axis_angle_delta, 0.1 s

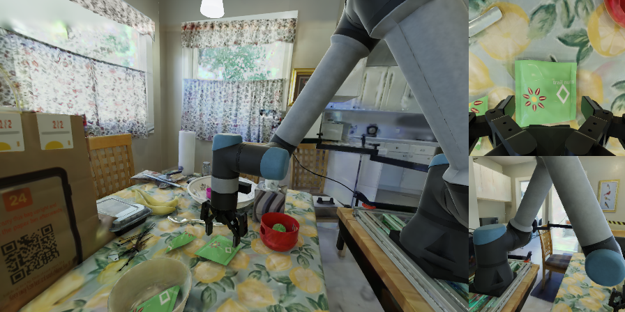R 519 -26 44, 0 -1 -100, -93 36 0, 85. Camera 426 452 395, 15 -97 -21, -98 -16 7

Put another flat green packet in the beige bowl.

position: 0.1 -0.1 -1.1; rotation: 0.00 0.13 -0.99 0.1; gripper: 8.5
